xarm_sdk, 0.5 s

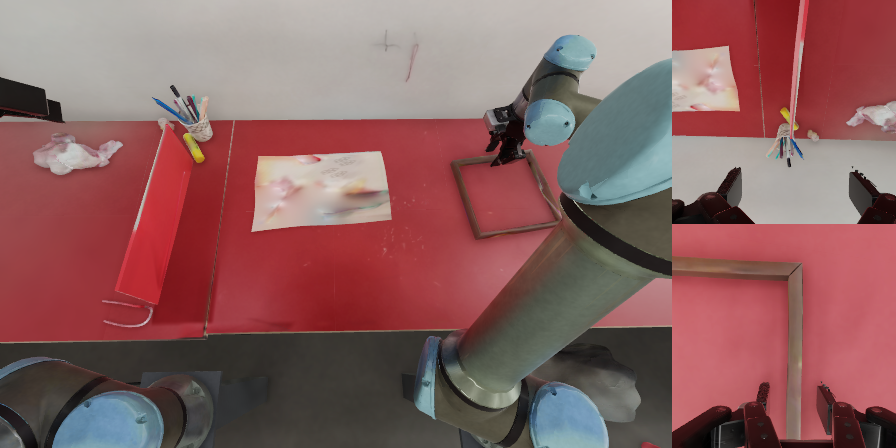R 591 -429 27, 1 0 -100, 99 14 1, 42. L 373 378 436, 51 -2 -86, 0 100 -3, 87. Camera 89 8 746, 40 -2 -92, -2 -100 1
right.set_servo_cartesian([591.2, -428.6, 27.4, 179.7, 0.0, 97.8])
right.set_gripper_position(405)
left.set_servo_cartesian([372.8, 378.4, 435.6, -178.2, 30.8, -179.0])
left.set_gripper_position(845)

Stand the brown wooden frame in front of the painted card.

right.set_servo_cartesian([591.1, -428.6, 22.0, 179.6, 0.0, 97.8])
right.set_gripper_position(2)
